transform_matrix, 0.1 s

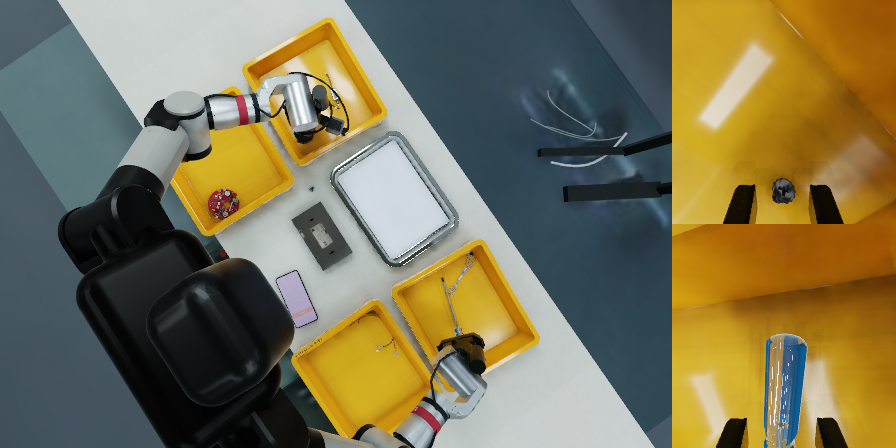R 418 -452 30, 30 -9 -95, -91 26 -31, 35. L 409 314 23, 5 1 -100, -75 -66 -5, 27. Camera 287 -6 1221, 2 3 -100, 83 -56 0
right matrix: -0.276 -0.914 0.296 0.418 -0.961 0.261 -0.090 -0.452 0.005 -0.309 -0.951 0.030; gripper: 0.035
left matrix: 0.655 -0.754 0.051 0.409 -0.755 -0.655 0.014 0.314 0.023 -0.048 -0.999 0.023; gripper: 0.027

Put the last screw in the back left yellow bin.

right matrix: -0.275 -0.915 0.295 0.417 -0.962 0.260 -0.088 -0.452 0.003 -0.308 -0.951 0.029; gripper: 0.036
left matrix: 0.654 -0.755 0.051 0.408 -0.756 -0.654 0.013 0.314 0.024 -0.047 -0.999 0.023; gripper: 0.028
